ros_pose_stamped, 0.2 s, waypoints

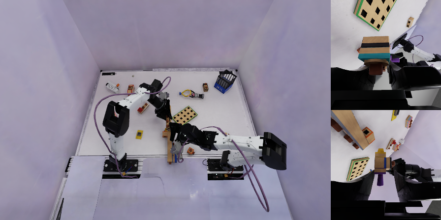R 192 -9 140, 46 67 -59, -1 66 75, 61. L 253 20 131, -25 -65 -72, 0 -74 67, 31. Camera -178 27 953, 51 1 -86, 0 -100 -2
right_pose: {position: {x: 0.1919, y: -0.0092, z: 0.1398}, orientation: {x: 0.090, y: 0.886, z: 0.399, w: 0.217}}
right_gripper: {position: 0.0613}
left_pose: {position: {x: 0.2534, y: 0.0204, z: 0.1313}, orientation: {x: 0.927, y: -0.042, z: -0.117, w: 0.355}}
left_gripper: {position: 0.0313}

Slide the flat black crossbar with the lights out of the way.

right_pose: {position: {x: 0.1882, y: -0.0112, z: 0.1320}, orientation: {x: 0.087, y: 0.894, z: 0.388, w: 0.207}}
right_gripper: {position: 0.0619}
left_gripper: {position: 0.0000}
